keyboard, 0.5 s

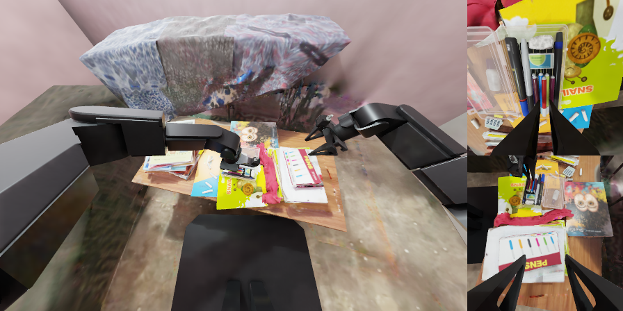R 266 405 276, -58 81 4, 7 0 100, 63. L -24 511 244, 0 100 0, -23 0 -97, 14. Base. Camera 572, -3 86 51, 100 4 0

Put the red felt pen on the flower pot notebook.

R> x1 L> a3 f9 w1
